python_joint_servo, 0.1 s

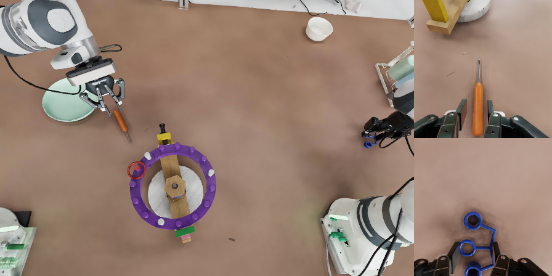R joints -12 6 -17 -163 12 168 -22, 299 -716 16, 0 1 -100, -31 -95 -1, 49. L joints -5 24 -22 -125 -23 125 143, 363 233 61, -51 -27 -82, -47 88 0, 32. Camera -3 7 706, 38 -11 -92, -4 -99 10
right.servo_j([-0.216, 0.110, -0.301, -2.839, 0.205, 2.931, -0.391])
right.gripper.move(0.049)
left.servo_j([-0.087, 0.426, -0.385, -2.187, -0.399, 2.174, 2.488])
left.gripper.move(0.032)

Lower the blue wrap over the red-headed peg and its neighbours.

right.servo_j([-0.194, 0.054, -0.346, -2.846, 0.113, 2.886, -0.323])
right.gripper.move(0.009)
